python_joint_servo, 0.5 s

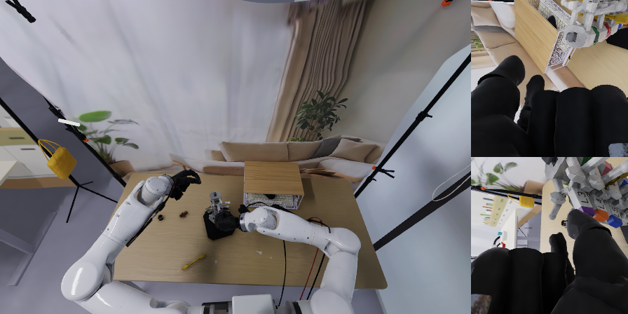R joints -19 -53 9 -110 -114 -30 -15, 442 94 310, 72 22 -66, 29 -96 0, 16, tips 5 -132 204, 13 -150 194, -20 -127 106, -7 -125 94, 13 -116 90. L joints -20 -23 13 -95 -67 34 -17, 547 193 450, 11 -97 -19, 74 21 -64, 18, tips -12 141 204, 4 160 197, -19 130 105, -5 128 94, 12 123 87. Camera -52 61 1270, 67 -4 -74, -5 -100 1
right.servo_j([-0.336, -0.924, 0.162, -1.916, -1.988, -0.532, -0.262])
right.gripper.move(0.016)
right.move_thumb(0.005, -0.132, 0.204)
right.move_index(0.013, -0.150, 0.194)
right.move_middle(-0.020, -0.127, 0.106)
right.move_ring(-0.007, -0.125, 0.094)
right.move_little(0.013, -0.116, 0.090)
left.servo_j([-0.352, -0.406, 0.227, -1.664, -1.168, 0.599, -0.294])
left.gripper.move(0.018)
left.move_thumb(-0.012, 0.141, 0.204)
left.move_index(0.004, 0.160, 0.197)
left.move_middle(-0.019, 0.130, 0.105)
left.move_ring(-0.005, 0.128, 0.094)
left.move_little(0.012, 0.123, 0.087)

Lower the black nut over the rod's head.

right.servo_j([-0.338, -0.904, 0.176, -1.910, -1.954, -0.529, -0.289])
right.gripper.move(0.019)
right.move_thumb(0.006, -0.133, 0.204)
left.servo_j([-0.357, -0.391, 0.233, -1.654, -1.114, 0.560, -0.352])
left.gripper.move(0.047)
left.move_thumb(-0.019, 0.134, 0.207)
left.move_index(-0.001, 0.170, 0.202)
